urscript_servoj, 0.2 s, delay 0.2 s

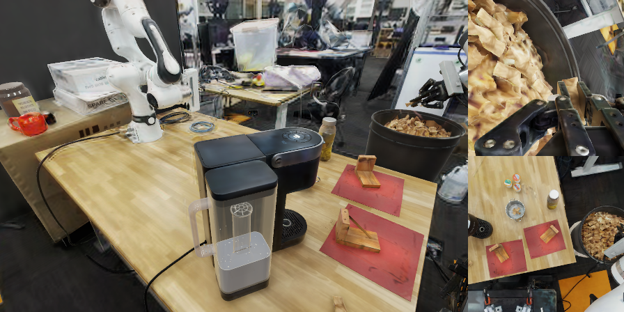R joints -46 42 -9 -87 76 139 11, 558 -593 230, 75 -5 -66, 57 -48 67, 16. Camera 264 598 542, 69 -52 -50, -61 -79 -2
servoj([-0.7983, 0.7255, -0.1645, -1.5198, 1.3279, 2.4331, 0.1881])
rq_move(208)

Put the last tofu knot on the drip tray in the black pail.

servoj([-0.8816, 1.0296, -0.1468, -1.1472, 1.3588, 2.4045, 0.1963])
rq_move(117)
